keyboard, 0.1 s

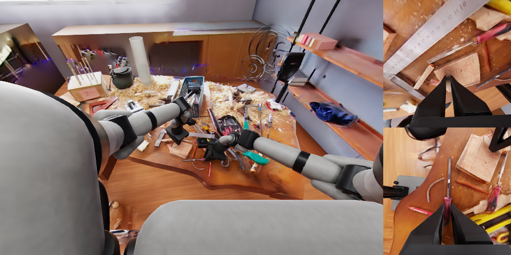R 73 608 380, -53 85 -5, -10 0 100, 15. L -66 597 466, -1 100 0, 71 0 -71, 9. Base. Camera 626, 0 72 69, 100 0 0

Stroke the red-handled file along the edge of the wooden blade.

R> d1 w1 x15 L> d1 f1 s1 x9
